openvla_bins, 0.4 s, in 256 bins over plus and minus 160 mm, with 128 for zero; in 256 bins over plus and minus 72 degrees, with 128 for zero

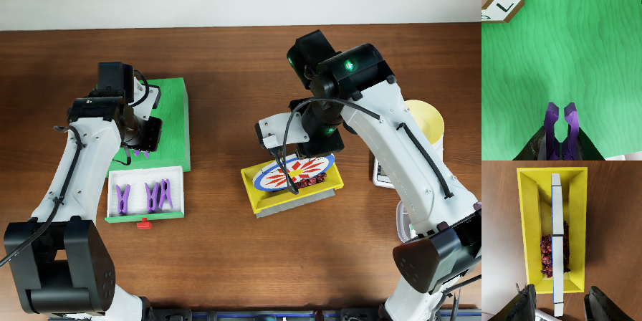R 112 -24 741, -16 37 92, -26 -91 32, 30. L -203 -50 854, 4 7 100, 98 17 -6, 19. Camera 906, -1 -35 -94

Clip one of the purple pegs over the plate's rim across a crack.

128 128 128 128 128 128 79 128 130 135 128 128 128 35
